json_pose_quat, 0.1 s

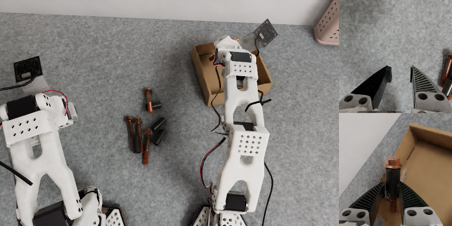R 367 -146 70, 71 -4 -71, -57 -63 -53, 17. L 173 178 118, 27 11 -96, 38 -92 0, 25. Camera -2 -6 557, 40 -2 -92, 1 -100 2
{"right": {"position": [0.367, -0.146, 0.070], "rotation": [0.146, -0.831, 0.404, -0.354], "gripper": 0.017}, "left": {"position": [0.173, 0.178, 0.118], "rotation": [0.029, -0.970, -0.194, -0.145], "gripper": 0.025}}

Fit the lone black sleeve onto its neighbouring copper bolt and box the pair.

{"right": {"position": [0.371, -0.149, 0.065], "rotation": [0.147, -0.830, 0.403, -0.356], "gripper": 0.000}, "left": {"position": [0.173, 0.179, 0.117], "rotation": [0.029, -0.970, -0.194, -0.147], "gripper": 0.026}}
